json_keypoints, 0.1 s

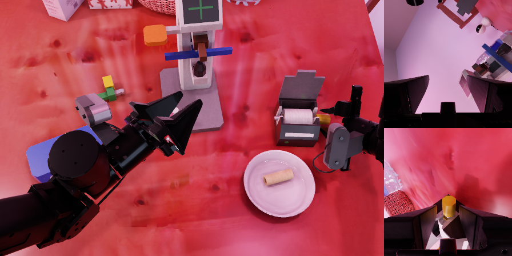R 398 -275 38, 67 38 -64, -70 3 -71, 35. L 306 14 239, 67 -74 12, 63 47 -61, 64. Camera 0 0 711, 48 1 -88, 2 -100 0
{"right": {"points": [318.2, -320.1, 114.5, 417.7, -275.5, 57.3, 379.0, -274.0, 17.8]}, "left": {"points": [226.1, 102.4, 225.3, 332.4, 33.8, 213.6, 279.6, -5.9, 264.8]}}

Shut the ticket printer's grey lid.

{"right": {"points": [311.4, -323.3, 119.1, 410.9, -279.0, 61.4, 371.4, -277.4, 21.7]}, "left": {"points": [226.0, 102.5, 225.5, 332.4, 33.9, 213.7, 279.4, -5.8, 265.1]}}
